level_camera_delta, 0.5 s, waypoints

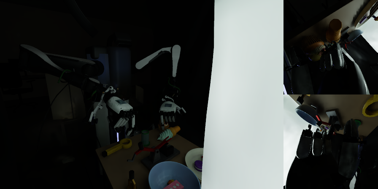R -77 288 501, 45 81 38, -75 11 66, 36, tips 49 101 62, 50 40 68, 27 74 -2, 39 71 -18, 48 69 -36. L 132 382 721, -52 85 -7, -16 -17 -97, 57, tips 31 -120 65, 35 -31 74, 25 -74 9, 40 -72 -4, 57 -69 -15. Camera 411, 0 25 97, 100 0 0

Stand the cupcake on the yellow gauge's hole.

R416569506511511506506t500500500i500500500m500500500l500500500 L500500500500500500457
